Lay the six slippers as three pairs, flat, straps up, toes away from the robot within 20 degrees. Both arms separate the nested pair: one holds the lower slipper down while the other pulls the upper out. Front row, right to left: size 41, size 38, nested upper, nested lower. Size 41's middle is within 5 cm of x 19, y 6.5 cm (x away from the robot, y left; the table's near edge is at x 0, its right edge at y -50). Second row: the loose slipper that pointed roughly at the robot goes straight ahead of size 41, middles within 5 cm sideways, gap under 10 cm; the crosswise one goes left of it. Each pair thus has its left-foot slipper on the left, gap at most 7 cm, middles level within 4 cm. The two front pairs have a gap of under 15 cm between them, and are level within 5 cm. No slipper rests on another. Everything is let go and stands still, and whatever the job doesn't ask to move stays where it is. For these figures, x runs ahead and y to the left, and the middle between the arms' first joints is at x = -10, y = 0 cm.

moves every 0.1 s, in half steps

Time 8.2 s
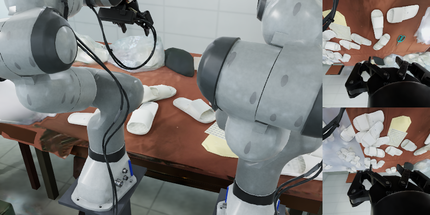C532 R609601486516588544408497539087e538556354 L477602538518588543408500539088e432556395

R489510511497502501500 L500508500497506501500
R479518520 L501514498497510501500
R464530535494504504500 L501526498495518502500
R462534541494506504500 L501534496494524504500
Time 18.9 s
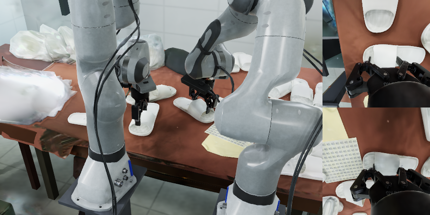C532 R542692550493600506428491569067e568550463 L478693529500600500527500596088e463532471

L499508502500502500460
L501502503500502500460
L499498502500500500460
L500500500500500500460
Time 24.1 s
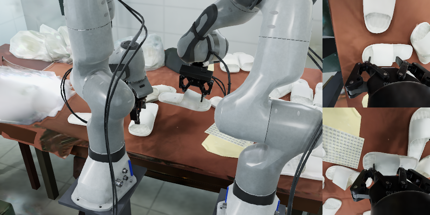C532 R532677546491600502406491532068e567542454 L478687528505598519525480595088e451531469

L500514504
L500514504
L500516504
L501516507
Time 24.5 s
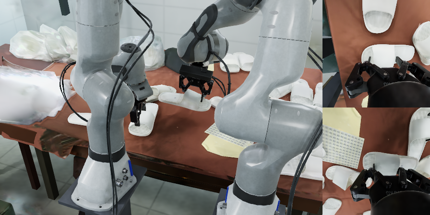C532 R532677546491600502406491532068e567542454 L477690529505598519524480595088e459533475

L502514505
L500516504
L501510503
L500506500501500503460e555514503
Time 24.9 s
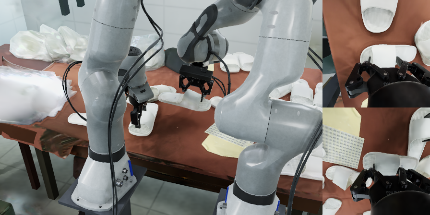C532 R532677546491600502406491532068e567542454 L478693529505598519525480595088e476537479

L499500502500500500460e509502499
L495498507502500501460
L498502499500500500460
L499502497499500502460
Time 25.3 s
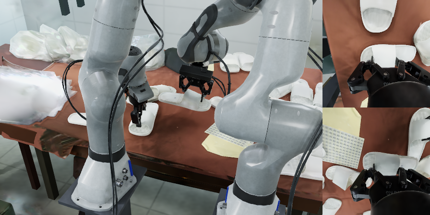C532 R532677546491600502406491532068e567542454 L478692530505598520525479595072e476537479

L499504497499500502460
L499504497499500502460
hold
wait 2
L497502492
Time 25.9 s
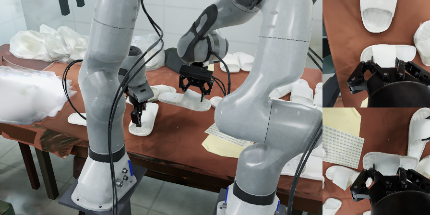C532 R532677546491600502406491532068e567542454 L478692530505598520525479595072e476537479

L493500486
L490496477
L490492477
L494490483
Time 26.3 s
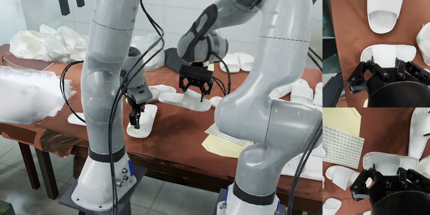C532 R532677546491600502406491532068e567542454 L477692526504598519525480595072e476535476

L498482495
L498476499
L499478502e422482479
L496488505
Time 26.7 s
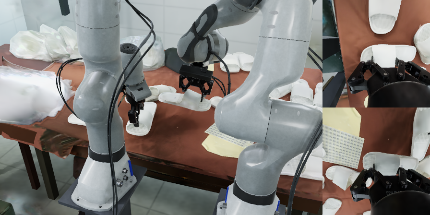C532 R532677546491600502406491532068e567542454 L476688525505598520524479595072e460532471

L501494503
L504496500e530502501
L499496502e516502504
L499496504
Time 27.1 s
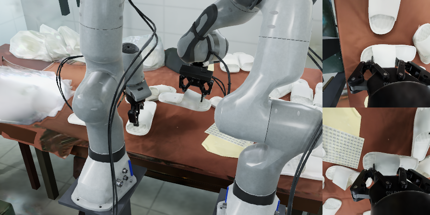C532 R532677546491600502406491532068e567542454 L476688525505598521525479595072e465532471

hold
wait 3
L500482500500500500490
L500466500
L500442496e669538454
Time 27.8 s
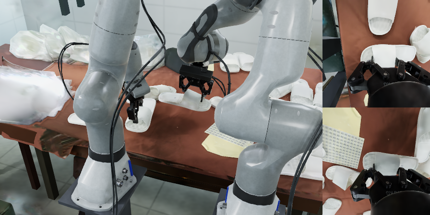C532 R532677546491600502406491532068e567542454 L476683525505598521525479595072e479534468

L505428498e615532434
L494420504
L481422505
L477442508e442472477
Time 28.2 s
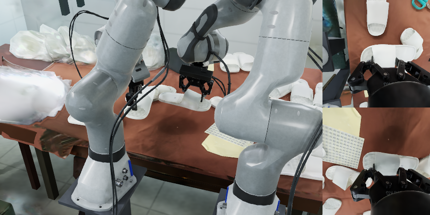C532 R532677546491600502406491532068e567542454 L475668526505598521525479595072e490537458

L481460516
L481484510
L488492504
L496498499e480494501
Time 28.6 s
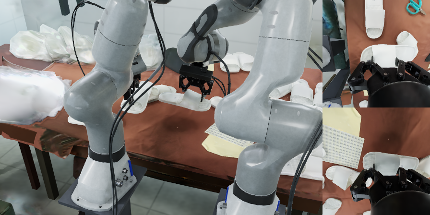C532 R532677546491600502406491532068e567542454 L472664528505598521525479595072e484534457

Le480494501
hold
hold
hold
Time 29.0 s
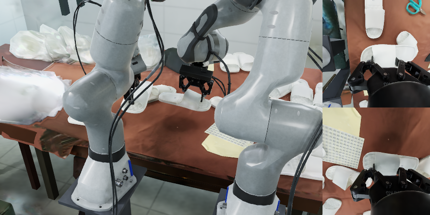C532 R532677546491600502406491532068e567542454 L472664528505598521525479595072e482533457

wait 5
L500500504e499500502
L503502514504496500490e499500504
L505502530507490499490e499500508
L510504545512484496490e497500512
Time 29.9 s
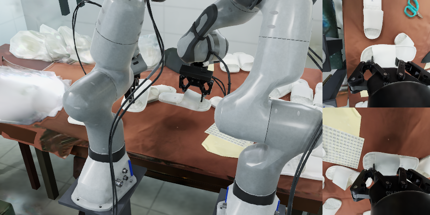C532 R532677546491600502406491532068e567542454 L472664532504597525519475595071e482534458

L510504560515480495490e495500517
L508504572517478494490e491500522
L504504581517474494490e491500527
L498500590520468493490e489500528
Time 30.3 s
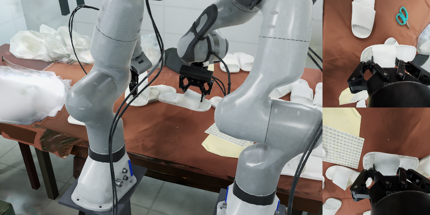C532 R532677546491600502406491532067e567542454 L473664548502593538500462593071e481534462

L494496595522462494490e488500525
L486494598522460494490e486500524
L479490599522456494490e485500526
L467488597522452494490e482500527
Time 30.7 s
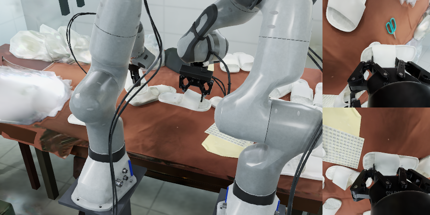C532 R532677546491600502406491532067e567542454 L468662568491585552469448580071e478534467

L459484591520448493490e478500523
L449484583518444492490e478500523
L436486569515442491490e475500524
L436486558513442490490e471498523
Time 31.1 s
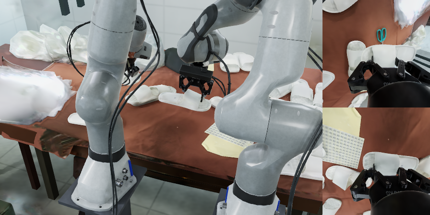C532 R532677546491600502406491532067e567542454 L454658585473579555436442551071e474534472

L435486545510440491490e475500520
L434494525506438490490e474500516
L439496512503438486490e473498513
L444498501502440486490e472498510
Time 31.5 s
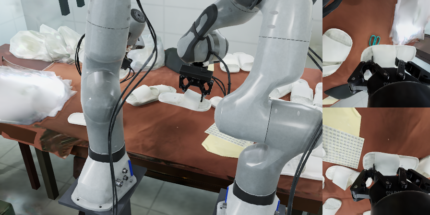C532 R532677546491600502406491532067e567542454 L441657590458579544417446517071e470534475

L451502487498442484490e473498508
L465504475495444481490e474498505
L479506468493446480490e475498503
L491506464491448479490e476498501
